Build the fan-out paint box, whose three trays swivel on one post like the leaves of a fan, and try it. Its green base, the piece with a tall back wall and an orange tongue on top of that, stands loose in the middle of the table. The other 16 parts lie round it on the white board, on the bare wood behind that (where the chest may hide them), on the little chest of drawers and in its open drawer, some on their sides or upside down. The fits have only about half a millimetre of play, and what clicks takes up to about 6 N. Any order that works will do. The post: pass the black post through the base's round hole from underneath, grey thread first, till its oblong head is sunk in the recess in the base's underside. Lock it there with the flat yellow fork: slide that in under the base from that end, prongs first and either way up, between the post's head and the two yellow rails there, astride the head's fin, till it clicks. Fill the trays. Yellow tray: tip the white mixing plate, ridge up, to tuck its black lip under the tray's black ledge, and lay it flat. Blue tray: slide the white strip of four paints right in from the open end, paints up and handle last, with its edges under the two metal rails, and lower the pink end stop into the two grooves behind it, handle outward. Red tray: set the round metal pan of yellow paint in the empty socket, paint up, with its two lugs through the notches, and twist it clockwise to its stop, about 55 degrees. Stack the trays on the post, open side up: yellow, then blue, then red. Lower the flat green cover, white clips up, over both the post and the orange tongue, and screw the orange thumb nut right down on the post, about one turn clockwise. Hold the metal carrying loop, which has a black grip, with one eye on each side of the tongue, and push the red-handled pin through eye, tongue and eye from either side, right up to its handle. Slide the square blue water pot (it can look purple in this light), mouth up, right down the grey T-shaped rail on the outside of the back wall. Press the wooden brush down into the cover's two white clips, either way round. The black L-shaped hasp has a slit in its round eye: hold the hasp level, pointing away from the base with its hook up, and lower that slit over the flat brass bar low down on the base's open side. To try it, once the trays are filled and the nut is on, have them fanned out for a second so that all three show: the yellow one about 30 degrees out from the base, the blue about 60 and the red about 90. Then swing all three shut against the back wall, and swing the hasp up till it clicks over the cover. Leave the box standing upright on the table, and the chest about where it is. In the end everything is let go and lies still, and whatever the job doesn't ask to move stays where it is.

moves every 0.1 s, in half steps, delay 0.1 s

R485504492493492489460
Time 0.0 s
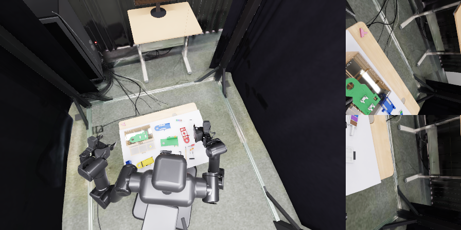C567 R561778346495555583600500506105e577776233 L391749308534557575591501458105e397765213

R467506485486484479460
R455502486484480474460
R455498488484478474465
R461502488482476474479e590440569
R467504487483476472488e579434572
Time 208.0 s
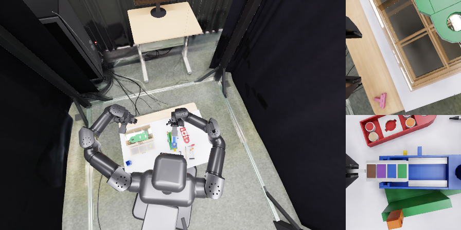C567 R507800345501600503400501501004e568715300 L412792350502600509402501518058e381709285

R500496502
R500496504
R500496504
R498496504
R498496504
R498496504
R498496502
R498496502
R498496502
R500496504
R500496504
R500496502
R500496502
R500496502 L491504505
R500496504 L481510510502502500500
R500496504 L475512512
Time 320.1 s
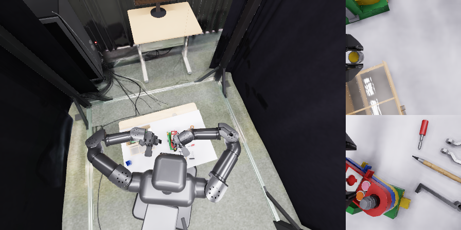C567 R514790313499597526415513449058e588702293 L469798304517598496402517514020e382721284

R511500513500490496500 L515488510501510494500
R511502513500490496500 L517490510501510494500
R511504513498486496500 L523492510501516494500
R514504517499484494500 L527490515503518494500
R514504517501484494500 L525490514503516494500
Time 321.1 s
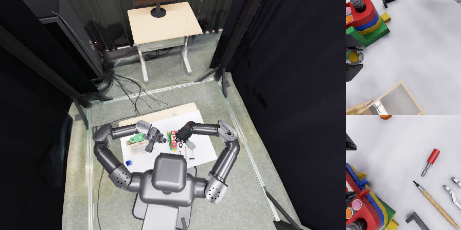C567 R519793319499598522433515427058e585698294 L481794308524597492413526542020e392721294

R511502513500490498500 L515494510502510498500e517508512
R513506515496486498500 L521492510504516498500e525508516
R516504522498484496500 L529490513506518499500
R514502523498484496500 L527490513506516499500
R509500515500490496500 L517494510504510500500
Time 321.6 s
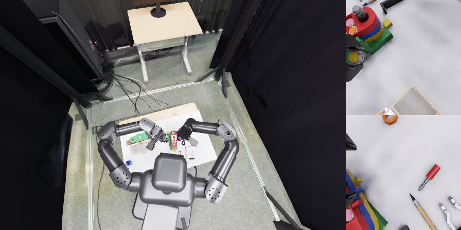C567 R522794322499598518444515419058e584698295 L486792310524597492419525554020e398721298

R510502517500490496500 L515494510506510503500
R514506519498484498500 L521492510506516503500
R518506524498484498500 L525492510506518503500
R518506522496484496500 L523492512508516503500
R518508522496486498500 L521496510508516503500
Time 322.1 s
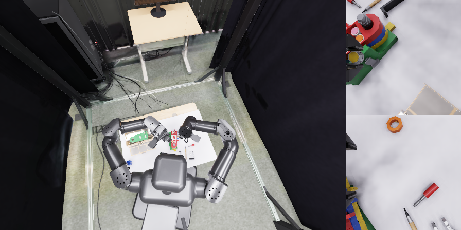C567 R526796327499599516455514412058e583697295 L492791312521597494427520565020e405720303

R516508522496488498500 L519498510506514503500
R520508520496488498500 L517500510506512505500
R520508522496488498500 L517500510506512505500
R522510522496490498500 L517500508506512505500
R518506518498492498500 L511500507504508502500
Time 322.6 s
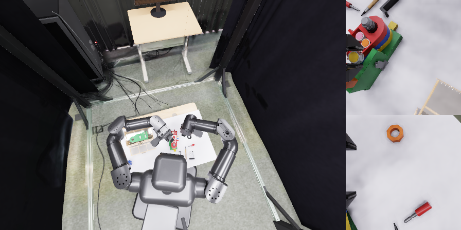C567 R530798332499599512465510407058e582697296 L497791314518598496434515574020e413718307

R516506518498494498500 L509502507504508502500
R518506522498494498500 L509504507504508504500
R522508524498494498500 L512504505504510504500
R522508524498494498500 L512506505504510504500e524508506
R522508524498496498500 L512506505504508504500e524510504
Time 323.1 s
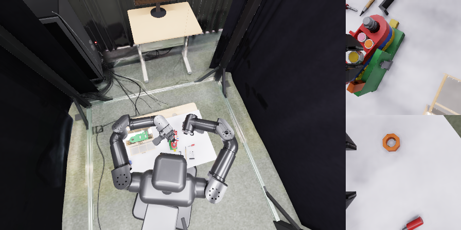C567 R534800337499600508471508405058e582697296 L499792315514599498440510579020e419718309

R522508524496496500500 L514504505504508502500
R520508524496494500500 L511504507504508502500
R518506520e492488501 L510502505502506502500
R516504518498498498500 L510502505502506502500
R518504518 L508504505504506502500
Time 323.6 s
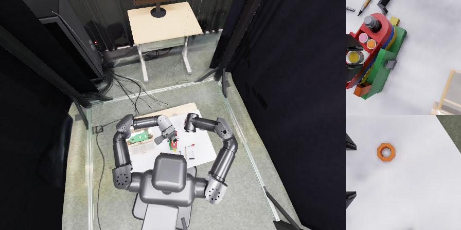C567 R538802341499600504474504403058e581696296 L502793317512599499445507583020e425719310

R518504520 L508506505504506504500
R515504515498500500500 L506504503502506504500
R513504513 L506504505
R511504513 L504504504502504502500
R509506509498498498500 L504504502
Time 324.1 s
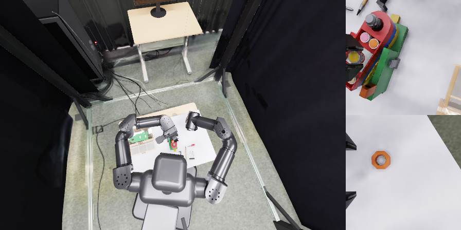C567 R541802345499600504474503403058e580696296 L504794317509600501449504586020e428719310

R509506509 L504502500502504502500
R509506509 L504502502
R509504507 L504502502502504502500
R508504505498500500500 L502502504
R508504505 L502502502
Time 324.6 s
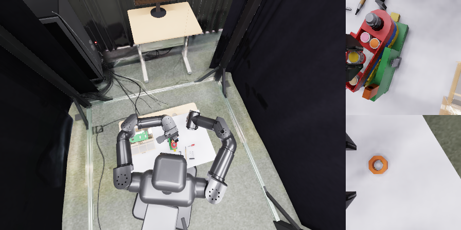C567 R542803346499600502475502403058e579696297 L505795318508600502451503587020e431719311

R507506507 L502502502500502502500
R506506505 L502502500500504502500
R506504503 L502500502
R506504503 L502500502
R506504505498498500500 L502500502502502500500
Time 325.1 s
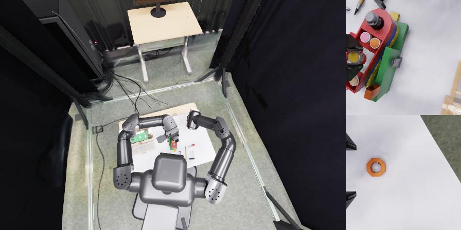C567 R543804348499600502475502403058e579696297 L506795318507600501452502588020e432719311

R506504505 L502500502
R506504505 L502500500
R506504503 L502500500500502500500
R506504503 L502502502
R506502503 L504502502502502502500e508488503
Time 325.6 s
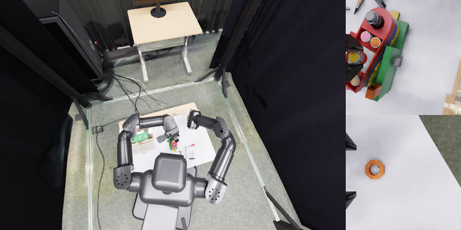C567 R544804349499600501476501403058e578697297 L506795318507600502454501589020e433718311

R506502503 Le508486503
R506504505498500500500
R504504504
R504502502
hold
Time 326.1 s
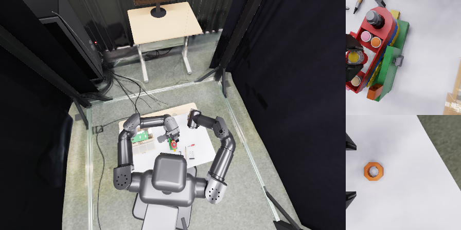C567 R545804349499600500475500403058e578697297 L506796318506600503454500589020e434715311

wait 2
Le504470504
Le509442507
L498500504e514428505
L496500504e514446501
L494500503
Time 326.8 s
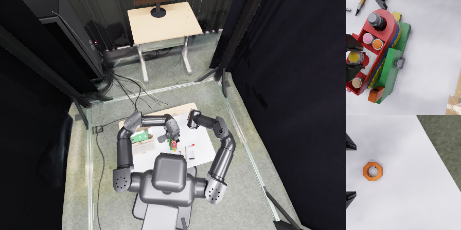C567 R545805349499600500475500403058e578697297 L507795318507600503454501589019e436707312

L496500502
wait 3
L500502498
L500504500500502498500
L500506500
L498506500
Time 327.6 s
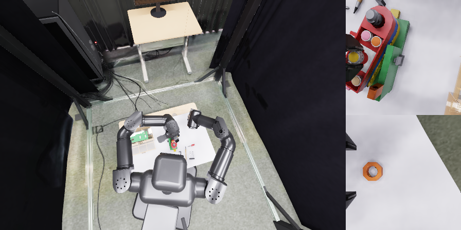C567 R545805349499600500476500403058e578697297 L506796319507600503455500589019e436705312

L500504500
L500504500
L500504500e492520499
L500506500498500498500e492522499
L500506500
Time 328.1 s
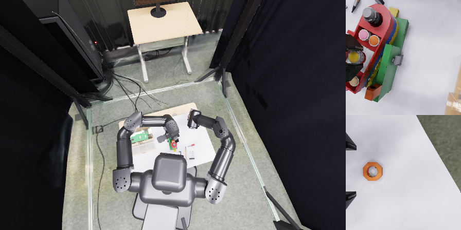C567 R545805349499600500476500403058e578697297 L506797318507600503455501589020e435707312

hold
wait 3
L500500502
L500500504
hold
hold
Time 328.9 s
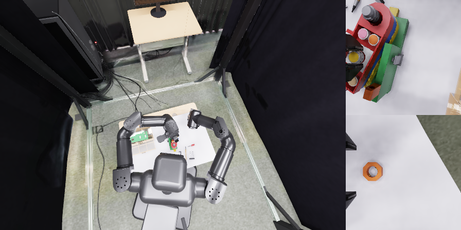C567 R545805349499600500476500403058e578697297 L506798319508600502455501589020e435708312

hold
hold
L502500500
L502500498
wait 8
L502502498
hold
hold
hold
hold
L498500502
L496500504
L496500504
hold
hold
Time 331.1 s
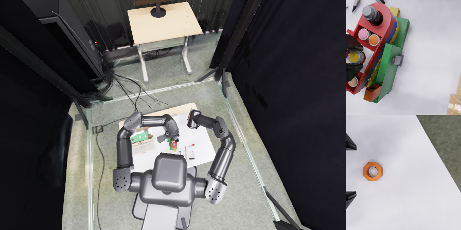C567 R545805349499600500476500403058e578697297 L506798319508600502455501589020e435709312

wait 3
L500502500
hold
L500504500
L500506500
L500506498
L500508498
L500510500
L500510500e498520500
L500510500e498520500
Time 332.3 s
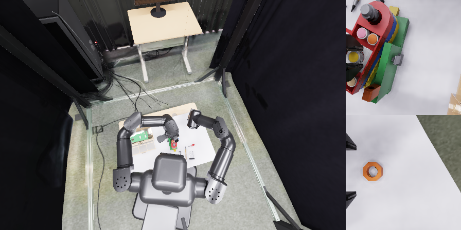C567 R545805349499600500476500403058e578697297 L506800319508600502455501590019e435709312

hold
hold
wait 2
L500502500500514500500
L500502500500526500500
L500500500500530500500
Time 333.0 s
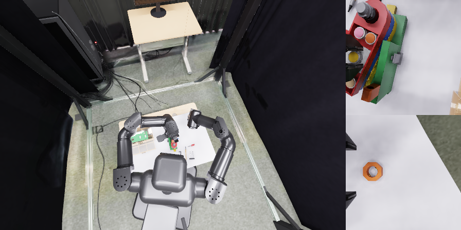C567 R545805349499600500476500403058e578697297 L506800319508600501464502593019e435711312

L500500500500530500500
L500500500502530500500
L500500500502530500500
L500500498500530500500
L500500498500530500500e506470501
